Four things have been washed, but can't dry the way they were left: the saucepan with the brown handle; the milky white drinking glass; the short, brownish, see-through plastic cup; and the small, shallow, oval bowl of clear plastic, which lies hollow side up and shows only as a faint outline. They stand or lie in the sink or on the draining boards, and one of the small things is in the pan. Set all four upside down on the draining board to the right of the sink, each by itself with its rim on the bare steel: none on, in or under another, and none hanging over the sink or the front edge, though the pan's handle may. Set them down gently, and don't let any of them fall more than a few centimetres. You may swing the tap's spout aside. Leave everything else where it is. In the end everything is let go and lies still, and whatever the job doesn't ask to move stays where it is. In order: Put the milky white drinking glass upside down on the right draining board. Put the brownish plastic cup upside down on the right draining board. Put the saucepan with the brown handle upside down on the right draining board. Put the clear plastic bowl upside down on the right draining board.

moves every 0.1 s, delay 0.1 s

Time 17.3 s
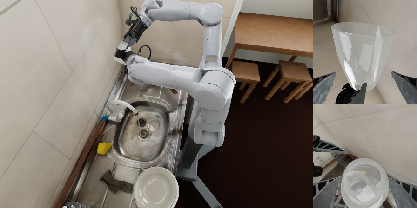C554 R459647451441547434451544575063e574622483 L462646444465531588415450484082e548607344

R499498502 L501497497
R499498502 L501497497
R499498501 L501497497
R499498501e497495494 L500497497
R500498501e497495493 L500497497
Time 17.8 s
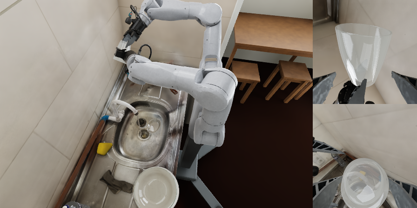C554 R458647452441546434451544575063e573621482 L463644443465531588415450484082e549607343

R499499502 L500497497
R499497502 L501496497
R499497502 L501496497
R499498502 L500496497
R499498502 L500497497
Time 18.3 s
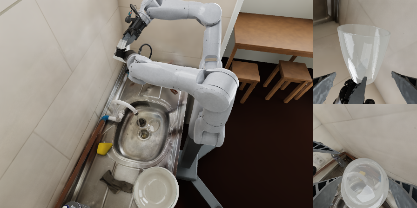C554 R458646453441547434451544575063e572620481 L463643442465532588415450484082e550606342

L500498497
Re498496495 L500499498
Re498496495
hold
hold
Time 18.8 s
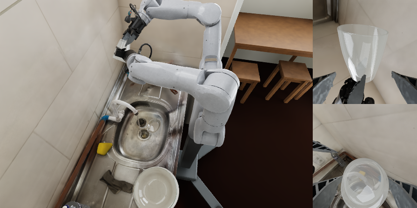C554 R457646453441547434451544575063e571620480 L463642442465531588415450484082e550606342

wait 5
R497511504502501498490e496501501
R489539517507505492490e488505504
R481577534513510485490e477510507
R482606548518512481490e469515510
R491623559523512478490e465520512
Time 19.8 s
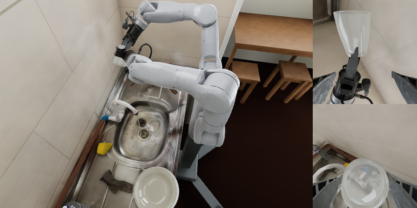C554 R451672467443568453468535588063e564623482 L463642441465531588415450484082e550606342

R504625563525511477490e465525513
R515616562525509478490e467527512
R521599556523506480490e472526511
R522575543518503484490e478523508
R515545526510502491490e487515505
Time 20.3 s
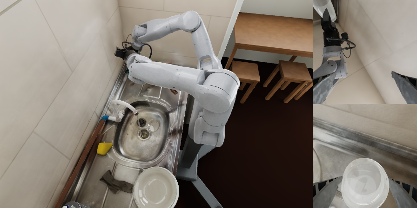C554 R457725497469595497489499599063e551633487 L463642441465531588415450484082e550606342

R507518509504501496490e495506502
R502505502
hold
hold
hold
